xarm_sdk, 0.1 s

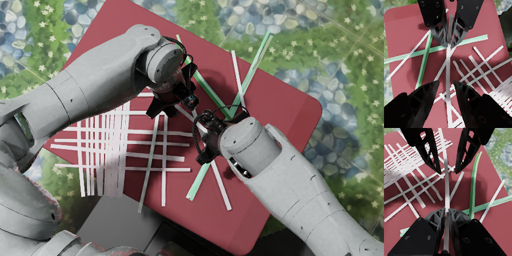R 313 112 82, 7 42 -91, 98 -17 0, 8. L 328 203 96, -2 -26 -97, -99 12 -1, 29. Camera 127 36 1172, 16 11 -98, 56 -83 0
right.set_servo_cartesian([313.1, 111.9, 82.2, -179.8, -25.0, 79.9])
right.set_gripper_position(83)
left.set_servo_cartesian([328.4, 202.8, 95.8, -179.6, -14.9, -96.7])
left.set_gripper_position(311)

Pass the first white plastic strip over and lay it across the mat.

right.set_servo_cartesian([313.0, 111.9, 82.2, -179.9, -25.0, 79.9])
right.set_gripper_position(11)
left.set_servo_cartesian([325.7, 202.1, 89.8, -179.7, -14.9, -96.2])
left.set_gripper_position(320)
